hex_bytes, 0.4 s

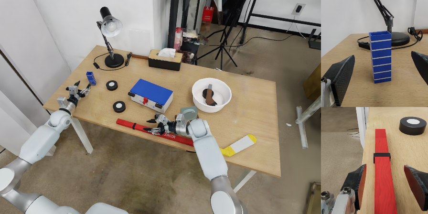R -78 893 560, -88 37 30, 32 0 95, 49. L -476 864 861, 20 4 98, 98 0 -20, 69. Camera 952, 0 79 61, 100 0 0

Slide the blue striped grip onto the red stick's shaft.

80280282D80080080082F8008008008008008004A6
